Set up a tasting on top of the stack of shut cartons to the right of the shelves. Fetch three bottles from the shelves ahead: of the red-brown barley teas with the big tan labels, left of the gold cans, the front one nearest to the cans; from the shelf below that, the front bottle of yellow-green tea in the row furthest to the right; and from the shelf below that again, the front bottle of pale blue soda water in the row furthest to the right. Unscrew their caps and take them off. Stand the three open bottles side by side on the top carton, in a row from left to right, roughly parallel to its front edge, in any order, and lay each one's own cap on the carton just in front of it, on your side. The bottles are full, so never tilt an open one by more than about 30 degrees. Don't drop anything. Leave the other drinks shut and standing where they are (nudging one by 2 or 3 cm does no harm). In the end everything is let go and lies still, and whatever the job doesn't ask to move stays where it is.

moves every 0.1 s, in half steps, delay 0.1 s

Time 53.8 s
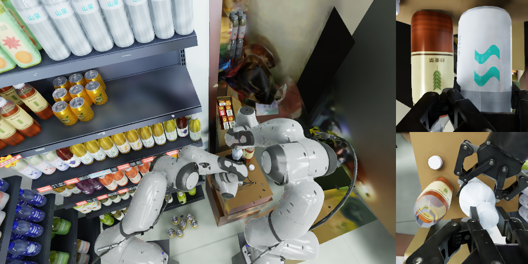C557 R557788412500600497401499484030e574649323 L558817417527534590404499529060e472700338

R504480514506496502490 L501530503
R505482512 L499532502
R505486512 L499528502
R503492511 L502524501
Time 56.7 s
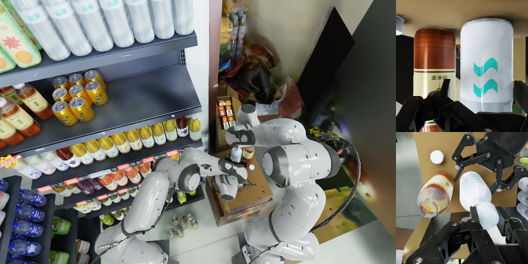C557 R557784414499600500402499482030e574648321 L558824417527534590404501529087e473705338

L495486509
L496488507
L494490505
L495494503
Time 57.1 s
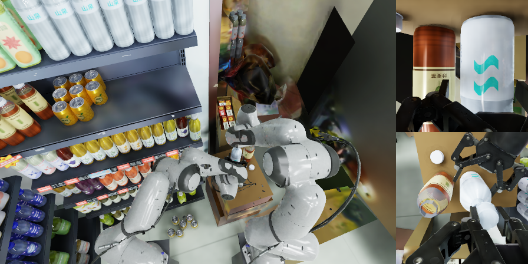C557 R557784414499600500402499482030e574648321 L558823417527534590404501529088e473705338

L496496501
L496498499
L497500497
L493500483
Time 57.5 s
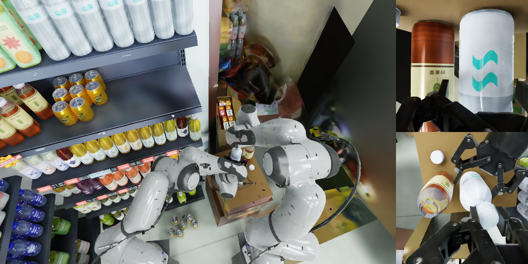C557 R557784414499600500402499482030e574648321 L558822418527534590404502529088e473704338

L490500474
L481494448
L472486428
L471482432
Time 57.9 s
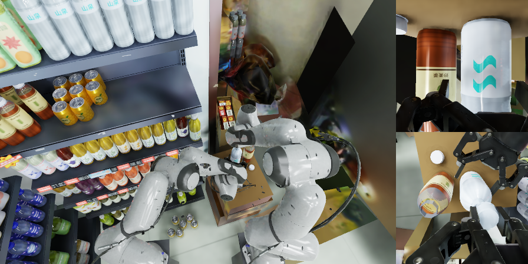C557 R557784414499600500402499482030e574648321 L558823414528536589405501530088e473702338

L459474430504496499500
L448468431505494497500
L439462428506492495500
R502500492 L424454442504490495500
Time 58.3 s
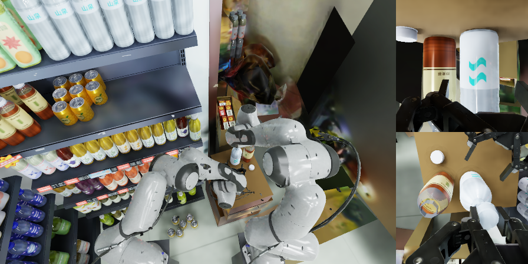C557 R557784414499600500402499482030e574648321 L553822403527536589404499530088e472696337

R505500485 L412446459504488495500
R507500479 L403440475503488497500e449430496
R507498479502500501490 L425446486503490497500e451448503
R512498462504502501490 L424448488504490495500
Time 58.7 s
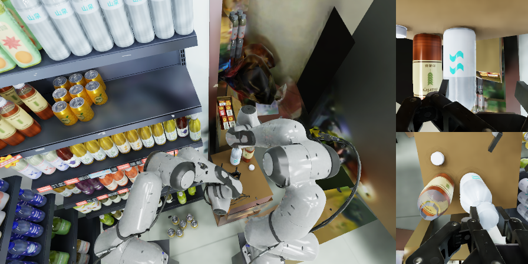C557 R557785413499600500402499482030e574648320 L542817396524536590403499526088e468688336

R518498445506502502490 L422446488506490495500
R524500430508500501490 L417444484506488495500
R521498440 L438450484506492495500e460458494
R522516438 L439442487506490495500e454454492
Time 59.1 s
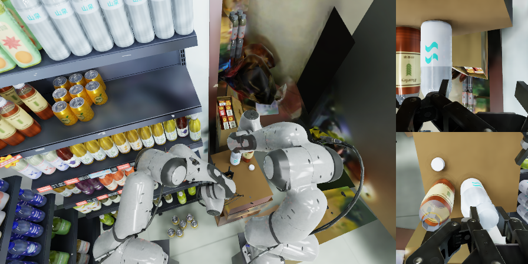C557 R559786407498600503402499482030e574646317 L531812395520537591402499521088e461681336

R519534439506500500490 L437434488506486495500
R520552437506500502490 L427428491506484495500
R518544451 L443436494506488495500
R512558470 L449426494506486495500e457448478
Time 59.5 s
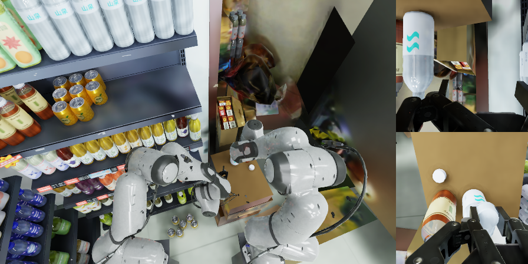C557 R562791399498600505401499483030e574644314 L521806393514537592401499516088e454675335

R505572491503500499490 L451418497506484495500e454446473
R499592502 L446408498506480495500
R494584505 L456422501507484498500
R489592507 L461414504508484501500
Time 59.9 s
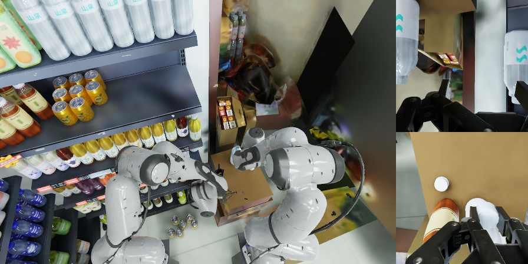C557 R564799395498600507402500482030e575647319 L513797392508538592400501508088e448668331

R489594513499502502490 L465408504508482501500e470444457
R491602520 L467396506508480501500e466440447
R491586520 L474410509506484500500
R491592520 L474408510506482500500
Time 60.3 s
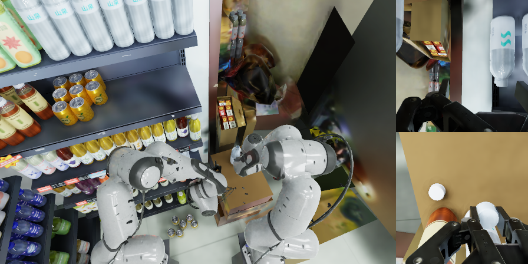C557 R564811395497600507402499481030e575653328 L508787391500537593400501499088e443661326

R491598522500504500490 L477404512506480502500
R491608522 L482392511506478502500
R490590520 L490408512506484500500
R491584516 L492404512504484499500e497450430
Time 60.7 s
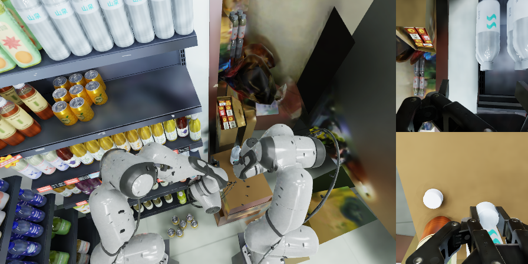C557 R564822396497600508402499482030e573661337 L504776392489536593401500488088e441654319

R491578516 L488400513504482499500e500450422
R493578515 L485394514503478499500
R493564515 L491410516504484499500
R492556512 L496404518504484499500
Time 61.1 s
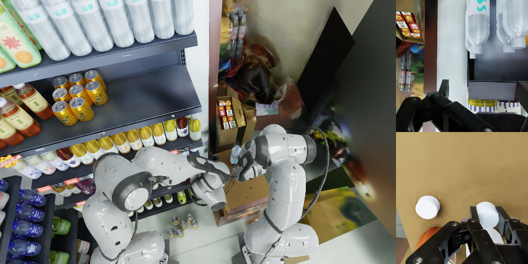C557 R564831396497600507402499482030e572669344 L501764393480536591402500479088e441647309

R492548512 L498396518504480499500
R493542510 L498390518505478497500
R493536508 L504402520505482497500
R491528508 L507408519507484498494
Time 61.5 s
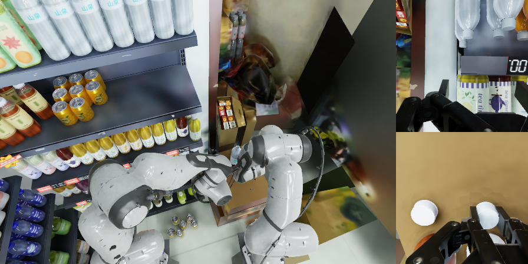C557 R564836397497600507402499482030e571673347 L499754393471536589405499469088e443643299

R492524506 L505418516505486497494
R492520506 L508426515503486497500e520486445
R492518506 L508432515503488499500
R492518506 L510438516504490499500
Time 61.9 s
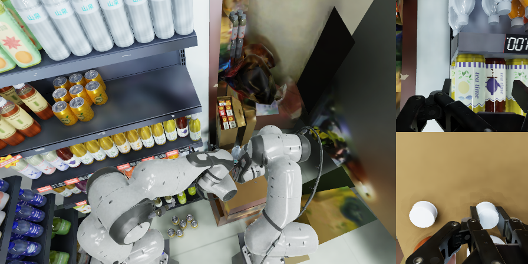C557 R564837397497600508402499482030e571674348 L498745394464535586408499462082e445640291

R492516504 L512446514504492499500
R495512503 L513456511503494497500
R499508502 L513460511503494497500
L514458509503494497500
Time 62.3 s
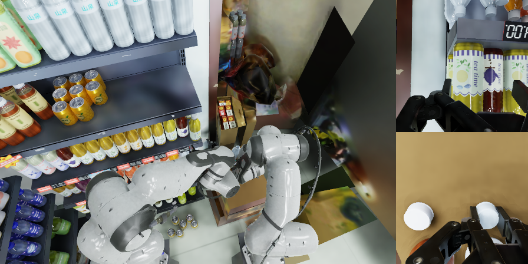C557 R563839398497600507401499483030e570676349 L497741395461535585409499459082e446639288

L516456509503494499500
L516454509503494499500
L516460509
L517466507
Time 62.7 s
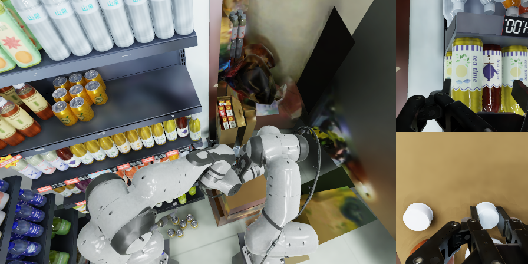C557 R563839398497600507401499483030e570676349 L497738395459535584410499456082e447639286

L515470507
L515474507
L515474507
L515474507
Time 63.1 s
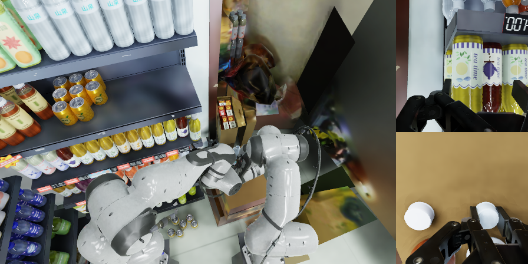C557 R563839398498600507401499483030e570676349 L497737396459535584410499456082e447639286

L513476506
L507482504
L499490502
L496498501
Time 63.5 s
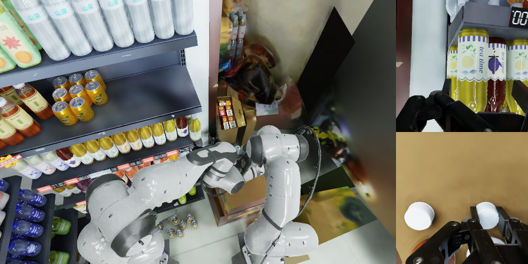C557 R563839398498600507401499483030e570676349 L499734396459535584410501456082e447639285

L494502500
L496502499
L498504499
L498504499
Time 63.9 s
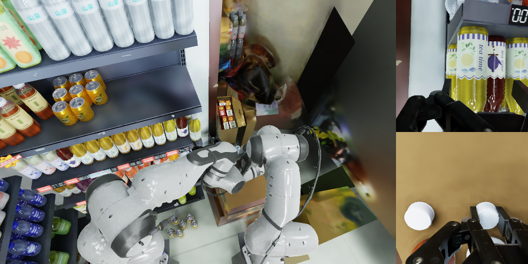C557 R563839398498600507401499483030e570676349 L499734396458534584411501455082e447639285

L498504499
L498504499
L498504499
L500504500
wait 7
R499498497502500501525
R499498497502500501525
R499498497502500501525
R499498502502500501516
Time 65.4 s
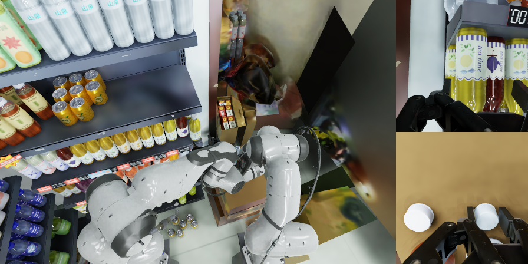C557 R563840397498600507401499483043e570676349 L499734396458534584411500455082e447639285

R500496506503500499507
R500496506
R500496506
R501496504
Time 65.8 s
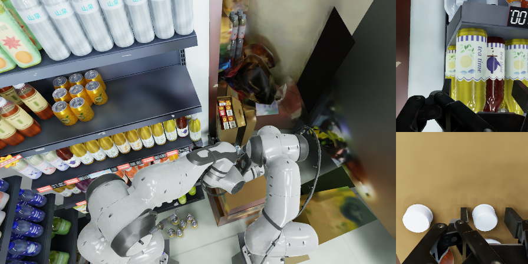C557 R562839397497600507401499483055e570676349 L499735396458534584411500455082e447639286

R503498503
R506498502
R504498501
hold
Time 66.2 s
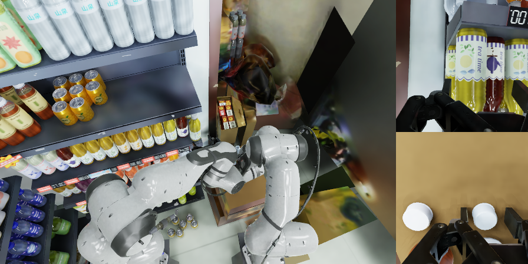C557 R563839398498600508402499482055e569676349 L499734396458534584411500455082e447639286

R500488500
R501478498
R506448495
R509424490
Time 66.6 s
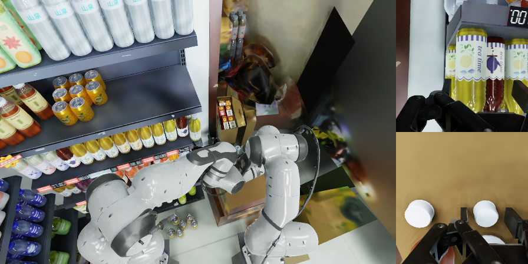C557 R563838398498600509402500482055e569675348 L499734396458534584411500455082e447639286

R511430487
R520422483
R526416483494500500500
R533410483494498500500
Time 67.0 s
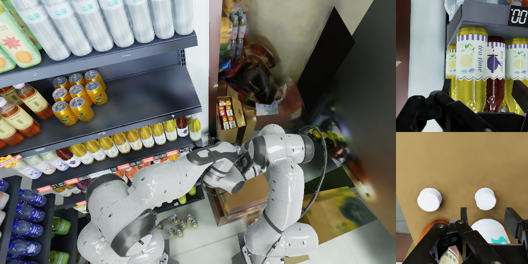C557 R564828399498599511401500484055e571668343 L499734396458534584411500455082e447639286

R536402484494496500500 L498500506500498500500
R539398483494496500500 L496502511500494500500
R539398483494496500500 L497502516501492498500
R539398483494496500500 L495506534499488497500
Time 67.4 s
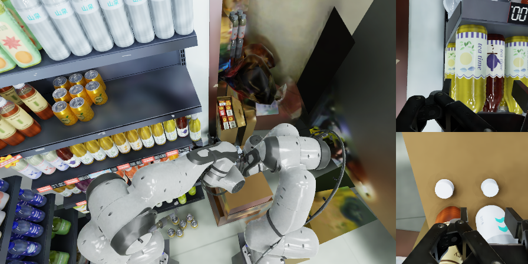C557 R569815400498599511401499484055e577658334 L498733397457533584411500454082e447639288

R537398482494496500500 L491510548497482497500
R535400482494496500500 L489514560497478497500
R535400484494496498500 L483520566495482496500
R532400485494496498500 L481522567493486496500
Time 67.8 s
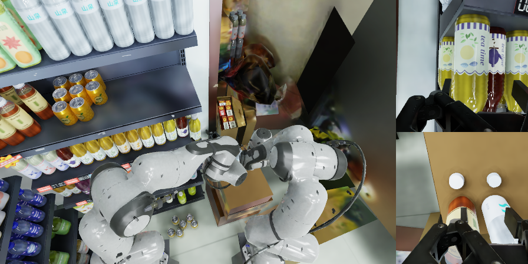C557 R574801400497599510401499484055e580650322 L496732403450531581415501447082e445642297

R531400487494496498500 L475518565492490498500
R523400499494496500500 L476508555494494500500
R516402509492496499500 L482502545
R508404519492496499500 L485498535
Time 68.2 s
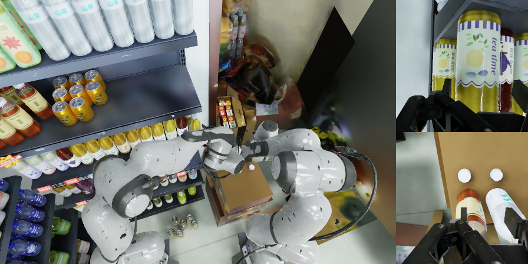C557 R579787401498600509401500485055e578643311 L492735413446534577419501442082e442646307

R497408537489496501510 L487496527e500500500
R488414551489496501510 L488496525e501498498
R481422559489496503507 L490496524
R474428567487496502500 L498496518
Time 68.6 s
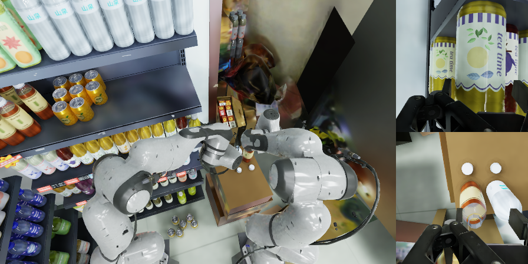C557 R579774406500600507401501484065e575641305 L488735417444533576420501440082e441647309

R471432571486498504500 L503498511
R475452557488500505500 L506498506
R478470548491500503505 L509498505
R484484537491502503505 L509498505
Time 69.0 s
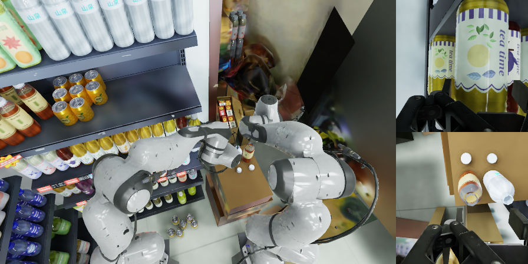C557 R576763414501600504402501482065e574641306 L488735418444533576420501440082e441647309

R488496525491502503500 L507498504498504499460
R491500520491502503500 L505498504498504499460
R495504515493502502500 L501496503500502500460
R496504511493502502500 L500496500500502500460
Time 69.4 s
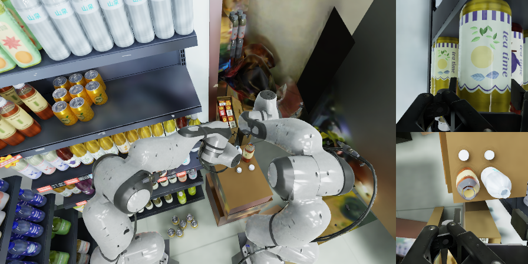C557 R575761417500600502402500482070e575642308 L489735418445534576419500441065e441647309

R497504510493502502500 L498494499500500500460
R498502508494502500500 L498494499502500501460
R499502510 L498494499502500501460
R501502509 L499494497502500501460
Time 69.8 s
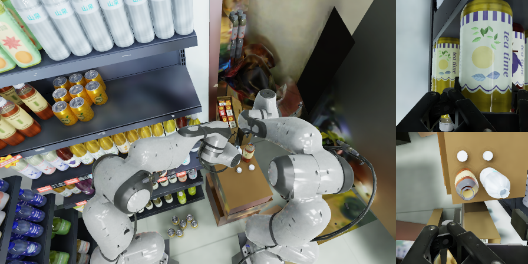C557 R574762417499600500401499483070e575642309 L489735419446535576419500442058e441647309

R503502505 L499494497
R504500501 L499494497
R505500497 L499494497
R503498497 L497494497
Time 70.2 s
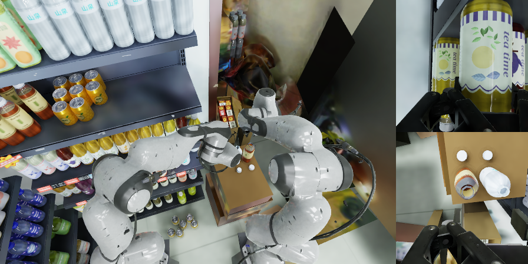C557 R574762418499600499401499483070e576643311 L489735419446535576419500442058e441647309

R501498496500546500500 L497484497
R499498496500594500500 L497472497
R499498496500628500500 L517464478502504501490
R499498497500638500500 L537460457500508500490
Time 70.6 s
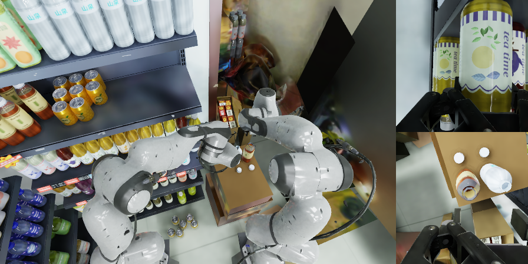C557 R575762418499600499401499510070e576643311 L489735419446534577418501443058e442647308

R499498497500604500500 L530466457500506500490
R497496497502564501500 L520472464
R497496497501562503500 L523482459501504503490
R497496497501576503500 L535492448499508502490
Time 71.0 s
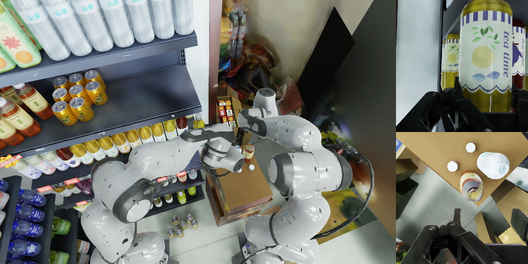C557 R575762417500600500419500558070e575643312 L495731414450534580415501447058e443644303

R495496496501590503500 L552498435497512501490
R492496498501570503500 L544494442500508500490
R490494497501574503500 L546506449502510501490
R490494497501584503500 L549522459503514499490
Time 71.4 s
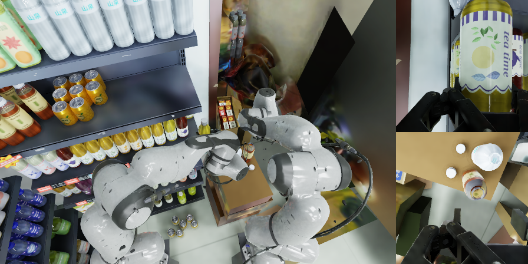C557 R576763417501600500447500585070e575643312 L502732406456535583412500453058e445643300

R493494496501596504500 L556538461503516497490e515506507
R493494496501600504500 L555556478503520497490e513516531
R491496495501602504500 L554570496503520497490
R491494495501604504500 L549584511504520495490
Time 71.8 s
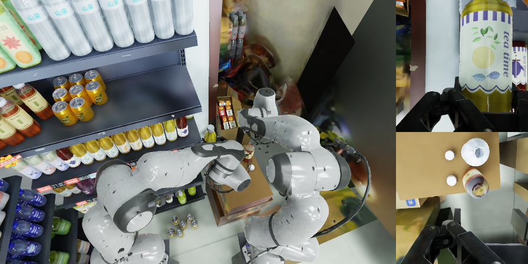C557 R576763417502600500492500600070e575643312 L510738400464534587408498462058e447643300

R489494494501576504500 L535570515500512494490
R489494494503576505500 L534576519500512494490
R490494493503584505500 L539578521500514494490
R490494493503594505500 L547584523502516494490
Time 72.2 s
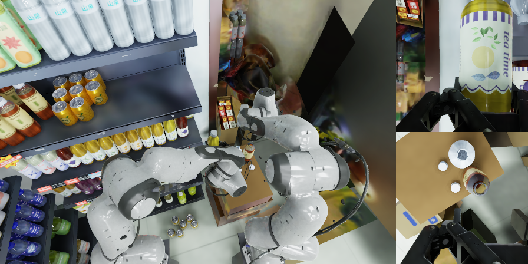C557 R575763417502600500536499593070e574643312 L514749401472534590404498471058e448647307

R490494493503572505500 L541566517502512494490
R490494493502544507500 L543572518502512492490e517546560
R490492493502522507500 L546572521502514492490e521550559
R492492493502512507500 L549580524502516492490
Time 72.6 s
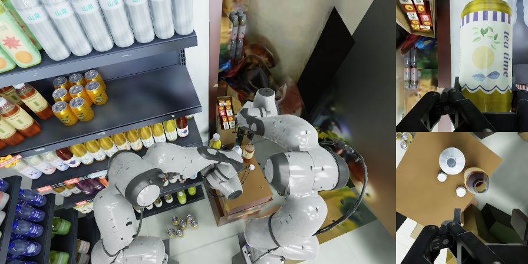C557 R575763417503600500564498577070e574643312 L518760403480535592402497480058e449653315

R492492493501506504500 L544564520502512492490
R483494493501504504500 L542572520501512492490
R478496491 L543578522501514492490
R475500488 L547588523501518492490
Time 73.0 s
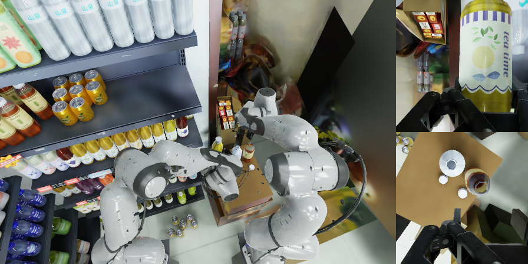C557 R574763417501600500567499575070e573643312 L522770404488534593401497488058e451659322

R481500488 L540572519501512492490
R469506484 L540578519501512492490
R459510478 L544582520501514492490
R445516476 L548590522501518492490
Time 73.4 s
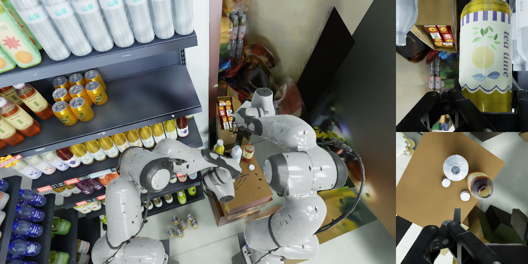C557 R570763417501600500567499574070e572643312 L525781407496534594400497497058e452665328

R452514478 L541576517499512491490
R442516477 L539580517499512491490
R434518477 L543584518499514491490
R420522474 L546592519501518490490
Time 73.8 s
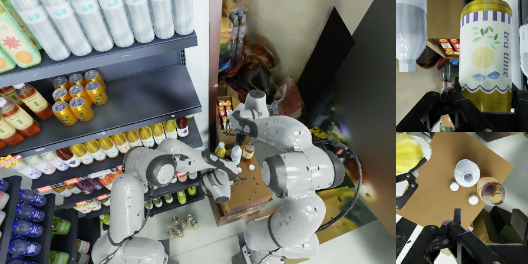C557 R562765414501600498567501574070e570643312 L528792409504535594400496506058e453673334

R437518480506500502500 L539578515501512490490
R433520481506500502500 L538578514499512489490
R431522480506500502500 L538576512499512491490
R421526479506500502500 L542576513499514489490
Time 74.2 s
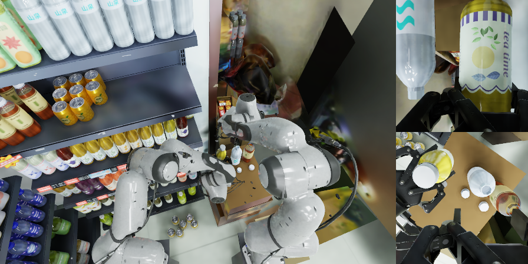C557 R551767411501600498567501574070e568643312 L531803411513535593401496515058e455681338

R416540480506500502500 L536566512499510489490
R422554481506500500500 L533556508499506489490
R433564485506498500500 L530544505499504491490
R458556493506498500500 L528530503499502489490
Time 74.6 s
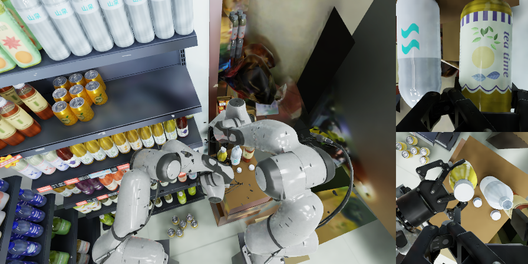C557 R539771408500600498568501574070e566644313 L533811412518535592402496521058e456687341

R479556500 L527520500499502489490
R494552506506498500500 L523514499499500489490
R500552506506498500500 L521512498499500489490
R502548507 L520512498499500491490
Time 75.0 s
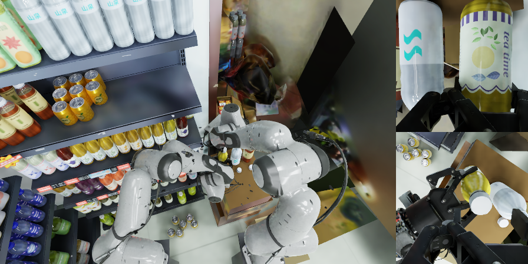C557 R534778406500600498568501574070e564645316 L534813413519535592402497522058e456689341

R502544507 L518512495499500491490e515514500
R502536507504498499500 L516512497499500491490e515512499
R502528507505498497500 L511510497
R502524507507498498500e486506510 L506506500
